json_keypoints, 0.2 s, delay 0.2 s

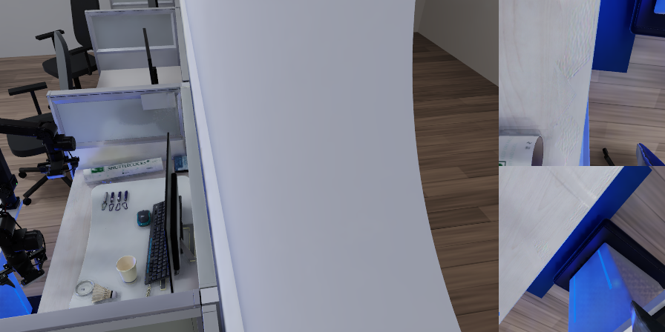R 257 -274 150, -2 0 -100, -78 -62 2, 86. L 270 294 152, -1 0 -100, -99 -14 1, 87. Camera 874 -1278 1305, 13 79 -60, 99 -16 0
{"right": {"points": [259.8, -274.6, 269.6, 299.1, -241.4, 148.8, 215.6, -307.4, 150.5]}, "left": {"points": [271.7, 294.1, 272.2, 217.5, 286.7, 152.8, 323.3, 301.5, 151.7]}}

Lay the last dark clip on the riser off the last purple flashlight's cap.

{"done": true}
